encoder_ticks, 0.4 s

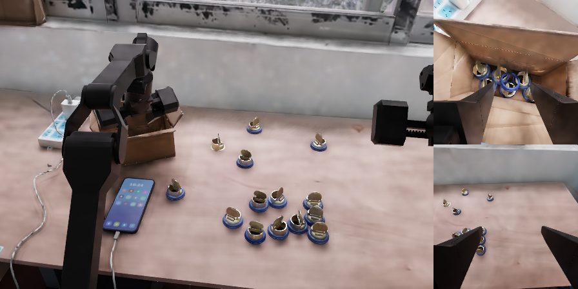R joints 0 69 75 -45 0 -1, 350 -230 279, 77 0 -64, 0 -100 1, 85. L joints 7 139 133 -59 -13 -28, 558 336 98, 38 28 -88, 61 -79 1, 50. Camera -197 -1 623, 79 14 -59, 18 -98 0
2043,2839,2900,1532,2045,2042,85,2126,3626,3558,1376,1899,1731,50

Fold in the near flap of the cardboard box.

2043,2839,2900,1532,2045,2042,85,2090,3319,3162,1596,1856,1781,0
